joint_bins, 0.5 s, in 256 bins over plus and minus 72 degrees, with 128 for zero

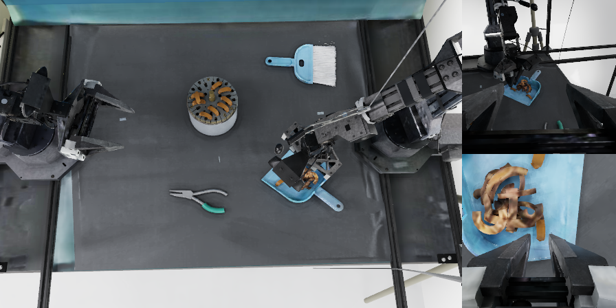R joints 14 -2 49 1 43 -31, -57 -217 36, 1 1 -100, 73 69 1, 18. L joints -12 -55 70 2 -13 -2, -61 186 296, -21 -98 -3, -98 21 1, 67. Camera -319 -11 993, 28 -2 -96, -2 -100 1

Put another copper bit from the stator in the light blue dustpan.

123 118 104 124 164 158 73 128 128 128 128 128 128 253
